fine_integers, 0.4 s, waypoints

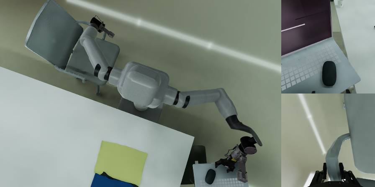R -497 -571 -80, -33 -14 -93, 92 -28 -28, 27. L 285 639 256, 70 -2 -72, -2 -100 0, 70. Camera 198 63 1367, -16 -6 -99, -34 94 0
-49717,-57108,-8044,-23841,-18273,5409,2742,28496,63926,25619,28988,-313,11783,6969

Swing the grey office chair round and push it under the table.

-38114,-49676,-7948,-26308,-13317,1227,0,28489,63952,25595,28996,-329,11755,7030
